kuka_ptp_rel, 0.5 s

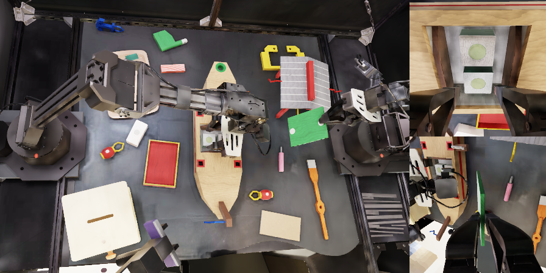R joints -1 -47 46 -2 59 92, 4 -230 224, 5 53 -85, -1 -85 -53, 5. L joints 0 37 -20 1 90 1, 5 28 62, 1 30 -96, -100 3 0, 41. Camera -255 197 861, 31 -18 -93, -4 -98 18

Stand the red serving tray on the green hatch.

R: GRIP(0.0)
L: PTP_REL {A1 0.02, A2 -4.99, A3 2.59, A4 0.03, A5 1.11, A6 0.39}
L: GRIP(35.0)
